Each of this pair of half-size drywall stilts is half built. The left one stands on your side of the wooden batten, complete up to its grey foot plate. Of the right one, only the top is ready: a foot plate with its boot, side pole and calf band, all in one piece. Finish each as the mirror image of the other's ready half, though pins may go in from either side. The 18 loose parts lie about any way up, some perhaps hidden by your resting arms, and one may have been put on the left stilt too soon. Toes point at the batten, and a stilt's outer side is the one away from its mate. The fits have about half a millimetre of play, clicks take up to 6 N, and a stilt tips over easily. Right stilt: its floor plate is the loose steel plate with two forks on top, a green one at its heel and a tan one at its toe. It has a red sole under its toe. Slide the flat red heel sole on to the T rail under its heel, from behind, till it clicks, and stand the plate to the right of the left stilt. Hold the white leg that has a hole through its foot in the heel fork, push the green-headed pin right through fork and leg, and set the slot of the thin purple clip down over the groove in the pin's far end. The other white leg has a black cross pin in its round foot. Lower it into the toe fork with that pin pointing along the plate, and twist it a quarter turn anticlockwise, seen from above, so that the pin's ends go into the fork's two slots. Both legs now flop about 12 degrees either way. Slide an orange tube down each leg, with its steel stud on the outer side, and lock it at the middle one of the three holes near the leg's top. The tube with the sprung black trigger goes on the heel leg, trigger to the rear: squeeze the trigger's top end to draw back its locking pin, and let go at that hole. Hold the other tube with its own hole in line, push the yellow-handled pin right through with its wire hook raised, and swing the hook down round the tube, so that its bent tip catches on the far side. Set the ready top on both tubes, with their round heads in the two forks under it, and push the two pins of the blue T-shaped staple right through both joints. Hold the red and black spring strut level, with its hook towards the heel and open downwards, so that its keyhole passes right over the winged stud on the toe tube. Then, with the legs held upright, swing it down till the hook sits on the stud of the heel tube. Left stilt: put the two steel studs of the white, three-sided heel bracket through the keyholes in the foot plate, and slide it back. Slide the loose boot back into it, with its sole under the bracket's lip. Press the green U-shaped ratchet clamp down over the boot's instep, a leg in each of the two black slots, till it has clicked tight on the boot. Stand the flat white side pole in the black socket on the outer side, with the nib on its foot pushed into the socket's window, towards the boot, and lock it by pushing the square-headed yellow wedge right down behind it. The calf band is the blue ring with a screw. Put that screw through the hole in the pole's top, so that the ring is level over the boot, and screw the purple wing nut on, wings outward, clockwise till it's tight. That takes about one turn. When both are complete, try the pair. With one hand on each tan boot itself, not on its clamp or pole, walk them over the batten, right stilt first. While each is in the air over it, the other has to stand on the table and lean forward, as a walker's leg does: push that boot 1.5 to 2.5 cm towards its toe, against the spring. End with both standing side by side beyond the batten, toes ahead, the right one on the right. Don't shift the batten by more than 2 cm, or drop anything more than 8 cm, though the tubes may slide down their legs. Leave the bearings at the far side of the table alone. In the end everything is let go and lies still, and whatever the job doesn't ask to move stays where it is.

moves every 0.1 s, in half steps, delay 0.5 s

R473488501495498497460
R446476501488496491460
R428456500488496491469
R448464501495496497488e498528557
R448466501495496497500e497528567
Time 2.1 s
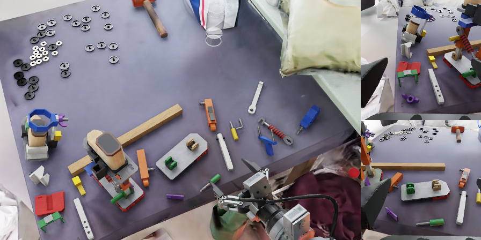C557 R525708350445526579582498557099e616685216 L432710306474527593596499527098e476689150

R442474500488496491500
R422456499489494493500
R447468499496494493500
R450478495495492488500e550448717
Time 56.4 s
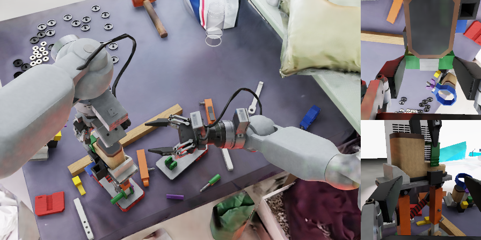C557 R477703368403482484484499599075e598670320 L452695362488598513426500433057e424595273

L502512500
L500516498
L502516499
L502518499
L503520497e490522499
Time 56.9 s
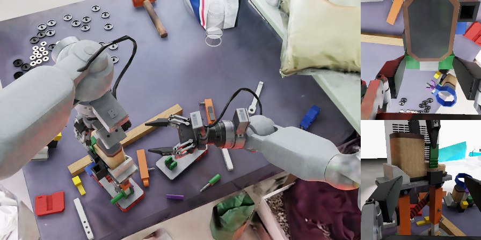C557 R477703368403482484484499599075e598670320 L452695362488598513425500433057e424596273

L502518499e490522499
L505522497
L505522495
L503520497
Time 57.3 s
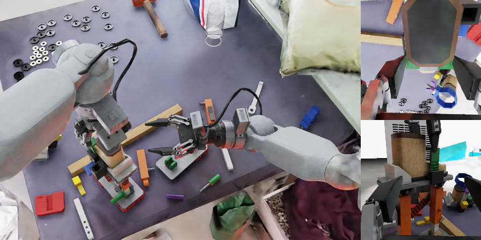C557 R477703368403482484484499599075e598670320 L452697362488598514426501433057e424597273

L503520497
L503522497
L503522497e492522500
L503524497e490524499
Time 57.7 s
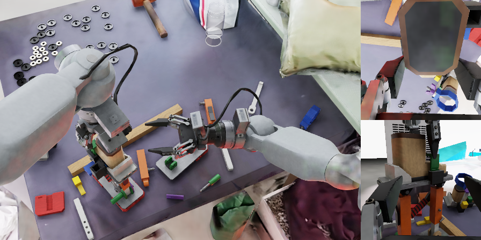C557 R477703368403482484484499599075e598670320 L452700363488598514426500433057e423600274

L500500500500500500490
L500500500
hold
hold
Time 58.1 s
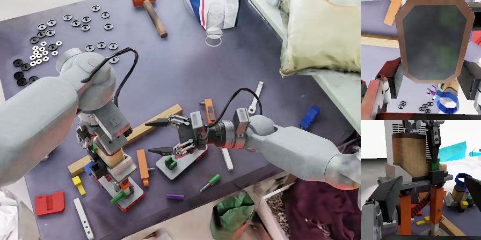C557 R477703368403482484484499599075e598670320 L452702363488598514426500433057e423601274

hold
R509490506510496486460 L506502493
R517480513521494474460 L509502488
R527472525528494472470 L509502490500500500514
R527486517526492471489 L505502495500500500508
R532502520524494471500e527464507 L503484495500500500505
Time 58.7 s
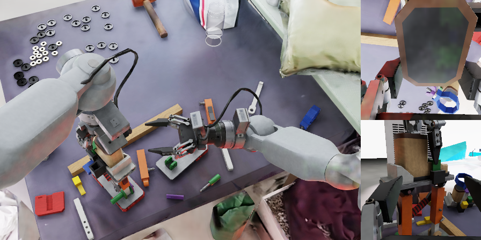C557 R477703368403482484484499599075e599669320 L451703363488598514426500433057e422603274

R537508526524494471500e522470503 L505466495
R539508533525494473500 L505454495
R541510535525494473500 L505454495
R545520534524494471500 L503472497
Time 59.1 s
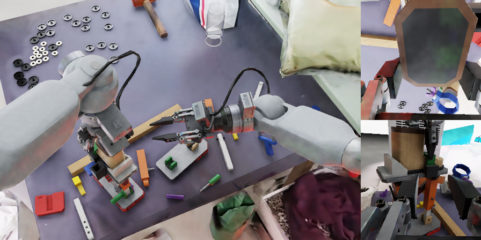C557 R481702371402502479479489597037e605661323 L452703362487598514426500433061e422602274

R545524532524494469500 L502490500
R545522532526494470500
R544520532526494471500
R544522532524494471500
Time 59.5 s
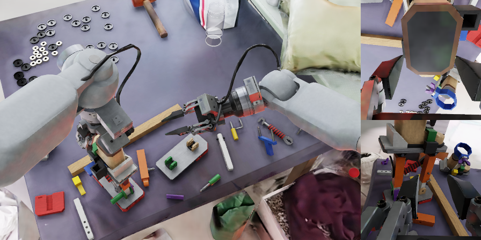C557 R490705376406527477471477593036e609653325 L453697361487598514426500433064e422600273

R545524534524494471500e503482505
R545522534526494471500e503486503
R543520534526494471500
R541518533525492473500 Le504488499
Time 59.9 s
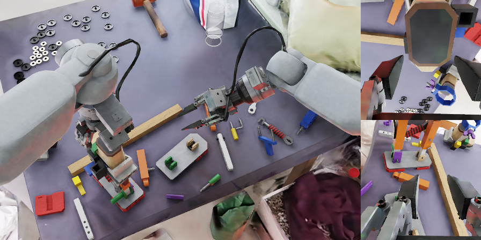C557 R500710383416551481461468586036e612646327 L453694361487598515426500433064e421598272

R542522531524492471500 Le506488500
R545526532524494469500
R542522531524494471500 L504496501
R544522530524494471500 L504498501
